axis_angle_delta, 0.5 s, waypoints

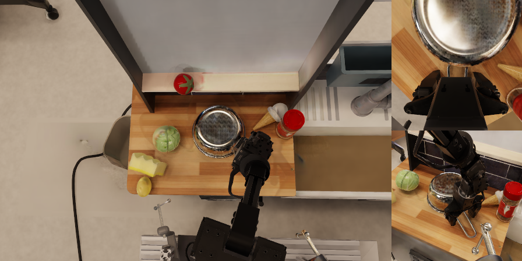R 265 -56 16, 7 11 -99, 81 -59 0, 48. Camera 149 0 785, 22 8 -97, 3 -100 -7

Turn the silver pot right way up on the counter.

position: 0.1 0.0 -0.3; rotation: -0.32 -0.90 -0.29 0.4; gripper: 0.0
